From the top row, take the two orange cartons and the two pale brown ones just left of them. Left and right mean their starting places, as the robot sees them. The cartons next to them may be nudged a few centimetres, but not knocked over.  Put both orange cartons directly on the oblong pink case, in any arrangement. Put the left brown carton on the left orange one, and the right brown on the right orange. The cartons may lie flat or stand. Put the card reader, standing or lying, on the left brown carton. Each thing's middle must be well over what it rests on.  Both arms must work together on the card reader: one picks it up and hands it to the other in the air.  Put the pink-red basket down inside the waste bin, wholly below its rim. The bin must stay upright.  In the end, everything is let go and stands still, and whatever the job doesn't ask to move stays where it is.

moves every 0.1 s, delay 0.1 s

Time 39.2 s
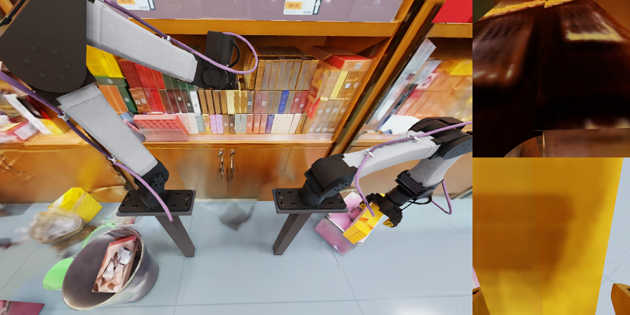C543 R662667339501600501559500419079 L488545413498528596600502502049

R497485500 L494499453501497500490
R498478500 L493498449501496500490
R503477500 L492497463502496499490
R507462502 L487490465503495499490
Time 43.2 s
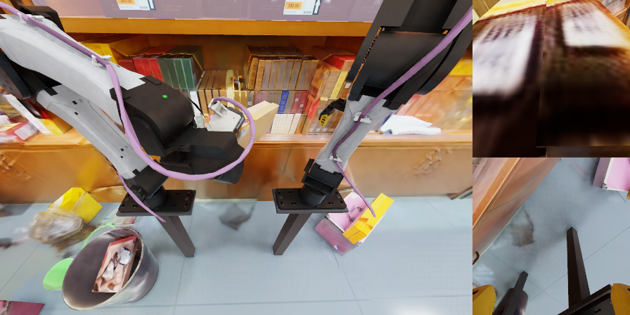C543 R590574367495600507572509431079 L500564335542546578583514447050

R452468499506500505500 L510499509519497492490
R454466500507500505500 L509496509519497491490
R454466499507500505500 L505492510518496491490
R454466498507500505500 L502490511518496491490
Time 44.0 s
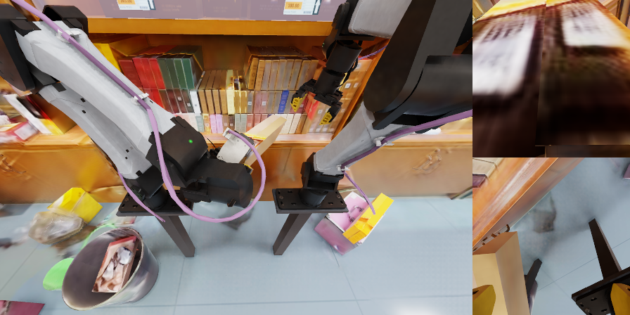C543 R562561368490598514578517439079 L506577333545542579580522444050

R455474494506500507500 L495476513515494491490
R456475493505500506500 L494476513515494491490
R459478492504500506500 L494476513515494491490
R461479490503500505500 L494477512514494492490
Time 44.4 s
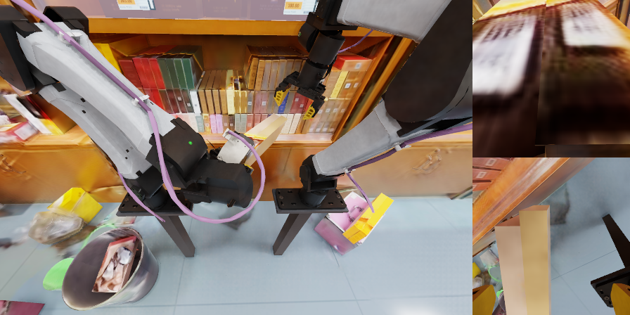C543 R545555367484597517581523446079 L507577334545540580580522444050

R462482488502500504500 L495477511513494493490
R465484489501500503500 L496479509511495493490
R472489489499501501500 L496481508510496494490
R480492490499502499500 L497485506508497495490
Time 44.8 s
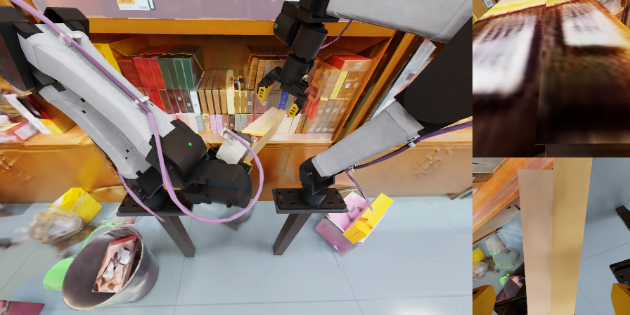C543 R532552364479596516583526451079 L506575335545534583581523446050

R484493489499501499500 L497489505506497497490
R488491490500501499500 L498494503505498499490
R493491493 L498497502503499500490
R496492494500502499500
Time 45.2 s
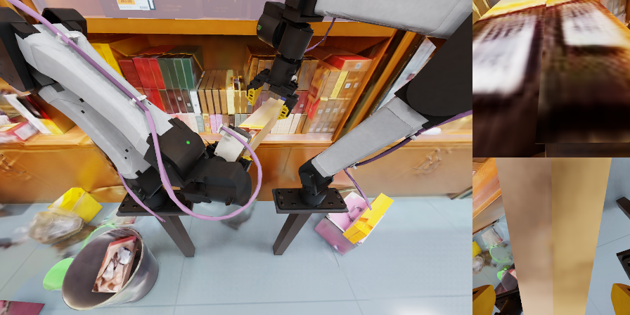C543 R525552360480597512584523451079 L505571336544527586584522450050

R497492494500501498500
R497493493 L500502500
R497493493500500498500 L500502500
R498493492 L500502500
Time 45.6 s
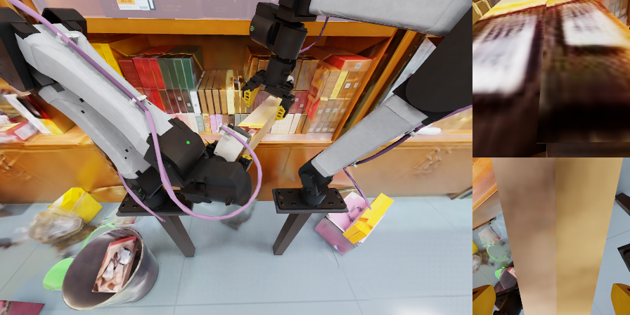C543 R522553358481598510585521451079 L505571337544526586584522451050

R498493493500500498500 L500502500
R499492495 L500502500
R502492497 L500502500
R503491499 L500502500
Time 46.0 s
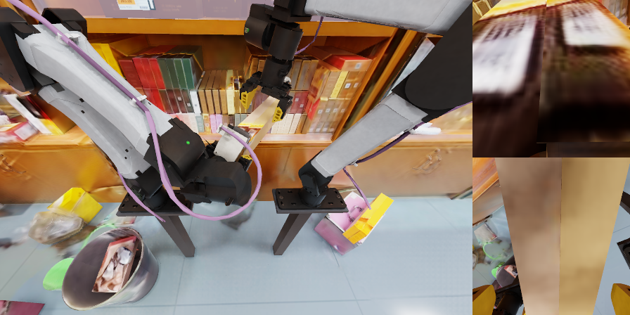C543 R521553356483598508585519451079 L505571337544526586584522451050

R504491498
R503491499
R503492499
R503493499
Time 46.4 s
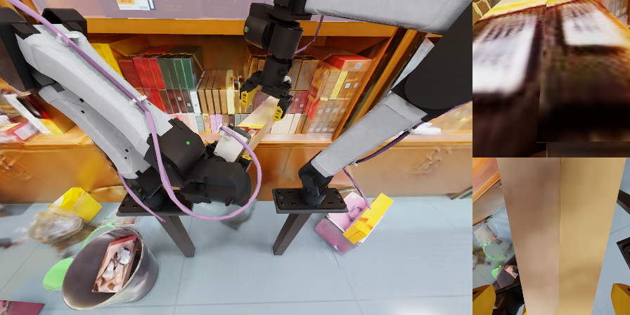C543 R521552356483598508585519451079 L505571337544526586584523451050

R503496498
R502497498
R501497499
R500497499
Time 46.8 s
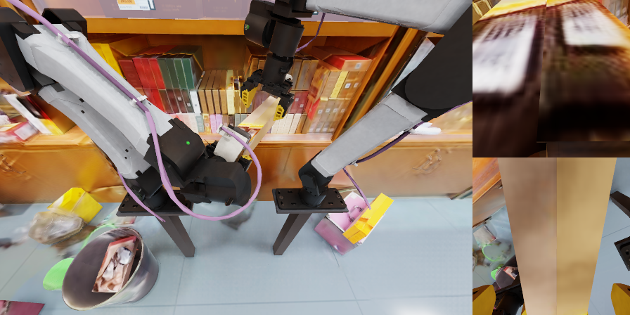C543 R521552356484598508585518451079 L505571337543526586584523451050

R500498500
hold
hold
hold
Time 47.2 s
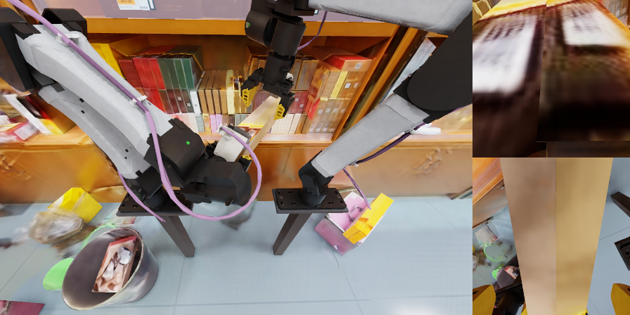C543 R522551356483598509585519451079 L505571337544526586584523451050

hold
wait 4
R499507500
R498512500501500500500
R498516500502501499500
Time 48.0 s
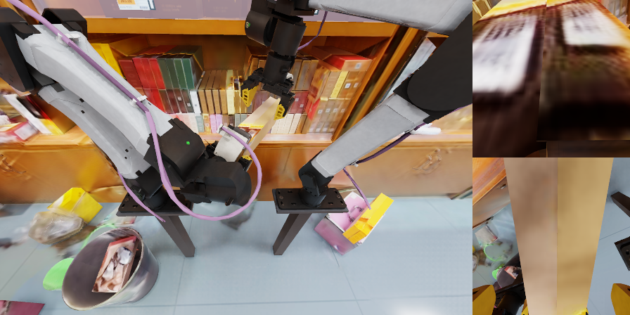C543 R522551356483598509585519451079 L505571337544526586584523450050

R498516501
R497514503
R497513504
R497514503502501500500
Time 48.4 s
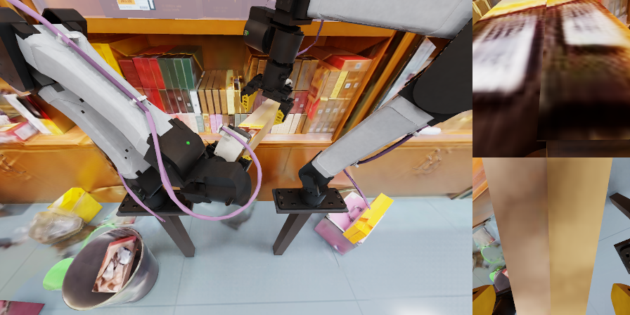C543 R522554355485598510585518451079 L505571337544526586584523450050

R497514502
R497514502502501499500
R497511503
R498509503
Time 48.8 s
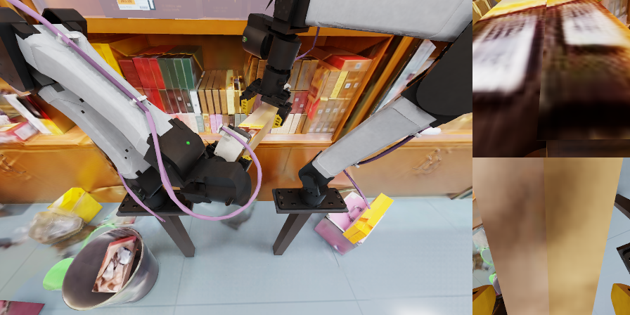C543 R521557355485598511585518451079 L505571337544526586584523450050

R499507502
R499507501
R500507501
R500506501
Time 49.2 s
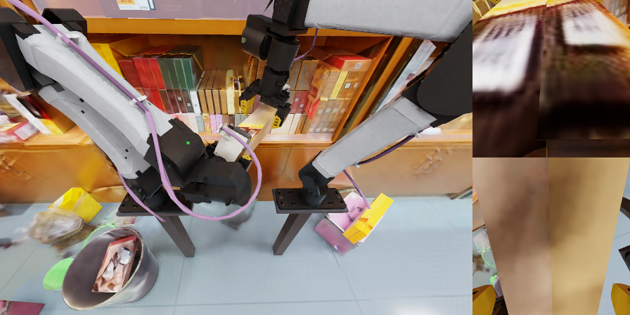C543 R521558355485598512585519451079 L505571337544526586584523450050

R500505501
R499502501
hold
hold
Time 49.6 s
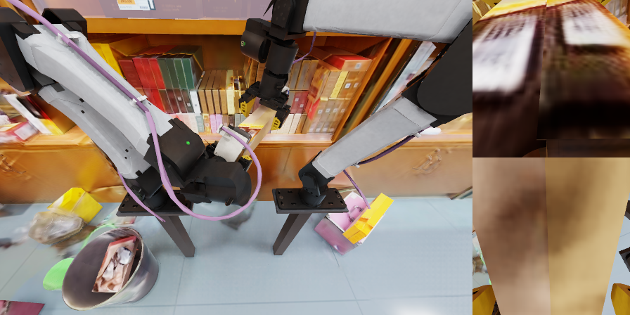C543 R521559356486598512585519450079 L505571337544526586584523450050

R500501500500500500460
R501501500500500500460
R501500500500500500460
R501500499500500500460
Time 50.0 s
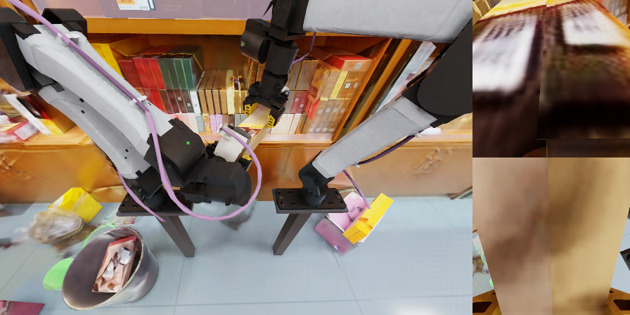C543 R521559356485598512585519450050 L505571337544526586584523450050

R501500499500500500460
R501500500500500500460
hold
hold
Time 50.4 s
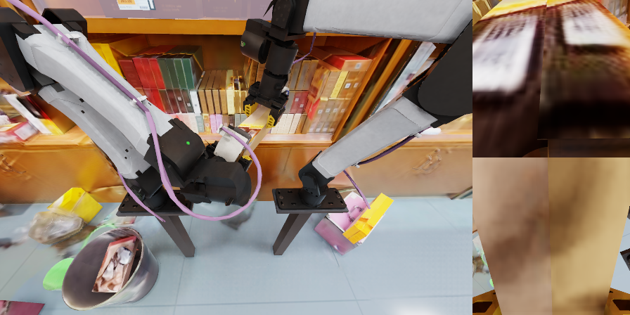C543 R521559356485598513585519451050 L505571337544526586584523450050

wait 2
L500500499500500500530
L500500499500500500530
L500500500500500500526
R498497501 L501505498497501502500
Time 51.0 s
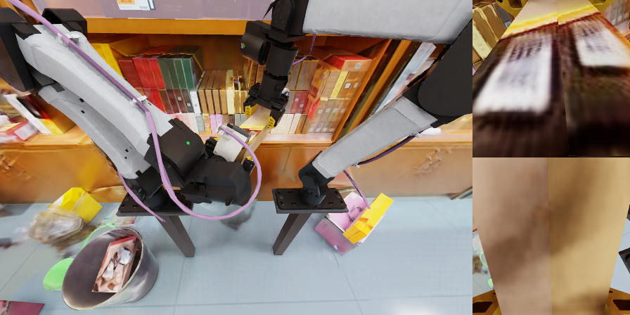C543 R521560355486598512585518450050 L505570337543523587585523452078

R498496501 L501507497496502503500
R498496501 L501507497496502503500
R498496501 L501507497496502503500
R504496511 L498505492496502503500
R510496520 L495501487497501502500
